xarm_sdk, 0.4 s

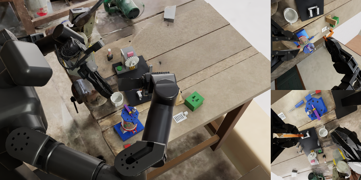R 469 -87 207, 13 45 -88, 38 80 46, 10. L 329 -21 185, 28 -80 -54, -56 -59 58, 26. Camera 103 -640 1211, 27 47 -84, 87 -49 0
right.set_servo_cartesian([469.1, -86.9, 206.7, 152.3, -3.9, 156.7])
right.set_gripper_position(82)
left.set_servo_cartesian([328.9, -20.8, 185.0, 132.8, -37.7, -10.1])
left.set_gripper_position(217)

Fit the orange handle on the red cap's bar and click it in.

right.set_servo_cartesian([467.3, -103.0, 207.4, 151.5, -11.7, 153.1])
right.set_gripper_position(0)
left.set_servo_cartesian([316.3, -22.5, 139.1, 134.8, -38.6, -13.3])
left.set_gripper_position(222)
